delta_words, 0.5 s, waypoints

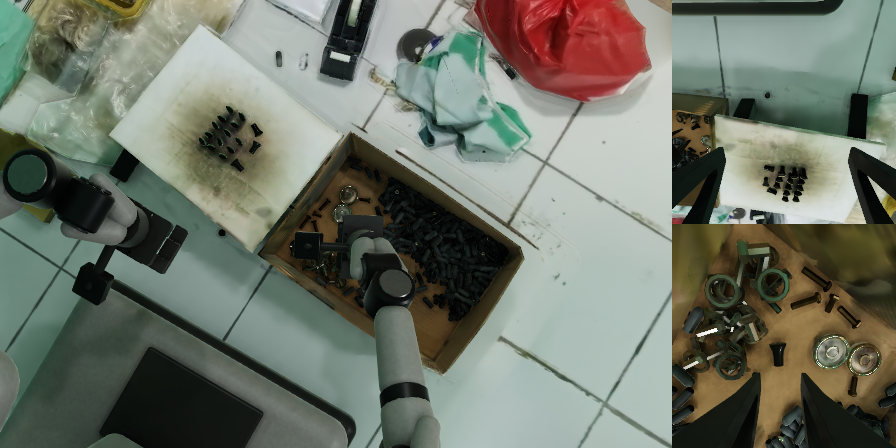R 18 1408 74, -24 96 13, 5 -12 99, 29. L -274 1187 76, 3 100 -4, -87 5 49, 89. Camera 1462, 0 100 8, 100 0 0

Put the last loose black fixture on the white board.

R left 4 down 34 away 2 tipaway 0
